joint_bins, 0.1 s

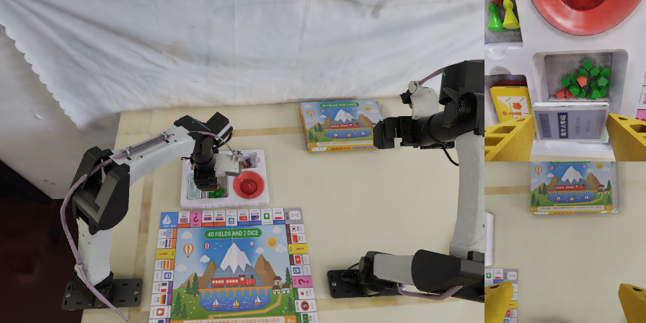R joints -13 76 97 -84 -6 -11, 268 -395 320, 47 0 -88, 0 -100 -1, 94. L joints -42 120 96 -61 1 48, 316 68 76, 6 -7 -100, -100 0 -6, 60. Camera -116 -10 874, 51 -2 -86, -4 -100 0

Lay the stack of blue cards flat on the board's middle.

128 128 128 128 128 128 255 128 128 128 128 128 128 151
